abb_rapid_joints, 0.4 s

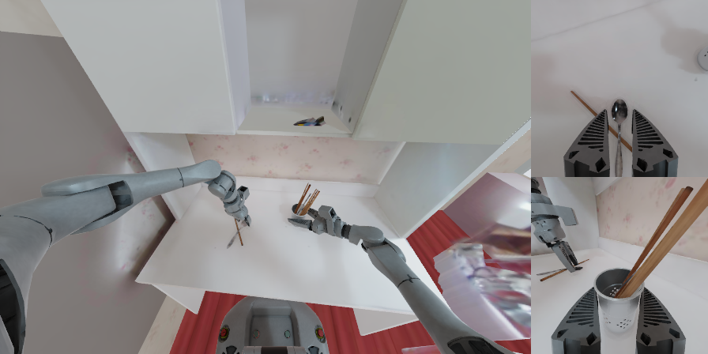R joints -60 -26 -3 -86 10 -1 45, 546 -132 56, 63 68 -37, 73 -68 0, 100. L joints -12 46 84 -92 -109 57 39, 519 143 26, 20 -11 -97, -44 -90 1, 56. Base. Camera 54 23 699, 78 1 -62, 0 -100 -1
T_ROB_R: MoveAbsJ [-59.6,-25.5,-2.7,-85.9,9.7,-0.6,44.5], vmax, fine, tool0;
T_ROB_R: g_MoveTo 99.8;
T_ROB_L: MoveAbsJ [-12.2,45.7,83.7,-91.7,-109.5,56.6,39.0], vmax, fine, tool0;
T_ROB_L: g_MoveTo 56.0;
Set_base [0.0,0.0,0.0];

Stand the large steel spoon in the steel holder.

T_ROB_R: g_MoveTo 95.4;
T_ROB_L: MoveAbsJ [-12.0,45.2,83.9,-90.9,-108.7,56.3,38.4], vmax, fine, tool0;
T_ROB_L: g_MoveTo 57.6;
